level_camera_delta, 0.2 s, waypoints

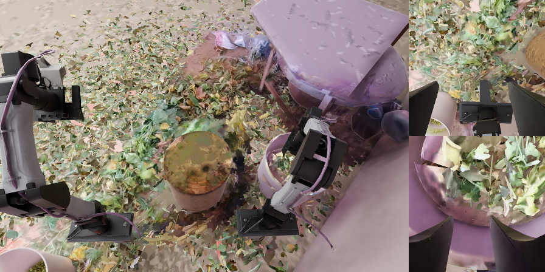R 380 904 425, 9 99 10, 82 -1 -57, 44. L -422 617 422, -3 87 49, 100 1 6, 87. Camera 1218, 1 86 50, 100 -2 0

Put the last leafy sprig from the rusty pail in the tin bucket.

R505419512508500497540 L500500500500500500500
